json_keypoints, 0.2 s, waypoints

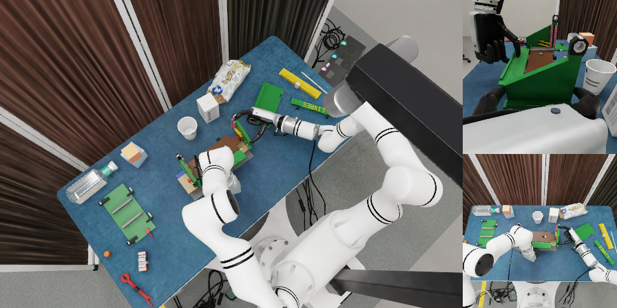R 472 -127 123, 1 98 -22, 100 -1 1, 94, tips -7 47 130, -8 156 136, -15 88 81, -33 87 76, -52 92 73. L 415 44 93, 79 -21 -57, -57 8 -82, 6, tips -7 85 133, -5 117 141, 6 89 89, 23 90 84, 42 97 82. Camera 139 207 1201, 26 -21 -94, -64 -77 0
{"right": {"points": [471.0, -244.2, 149.6, 415.5, -126.5, 122.6, 529.5, -127.7, 123.9], "thumb": [-7.3, 46.7, 130.3], "index": [-8.3, 155.9, 136.2], "middle": [-15.0, 88.0, 80.7], "ring": [-32.9, 87.4, 75.9], "little": [-51.9, 92.2, 72.7]}, "left": {"points": [319.8, 69.4, 161.3, 407.7, 45.4, 82.2, 422.7, 43.3, 103.7], "thumb": [-7.4, 85.4, 132.9], "index": [-5.3, 117.0, 141.5], "middle": [5.6, 89.0, 88.8], "ring": [23.4, 90.3, 84.2], "little": [41.9, 97.1, 81.7]}}

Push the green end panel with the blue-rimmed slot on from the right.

{"right": {"points": [471.2, -240.2, 150.5, 438.1, -122.8, 124.0, 506.9, -123.3, 124.7], "thumb": [-7.3, 46.6, 130.3], "index": [-8.3, 156.0, 136.2]}, "left": {"points": [319.8, 69.4, 161.1, 409.4, 45.1, 84.5, 420.8, 43.6, 100.9], "index": [-5.3, 116.4, 141.2]}}
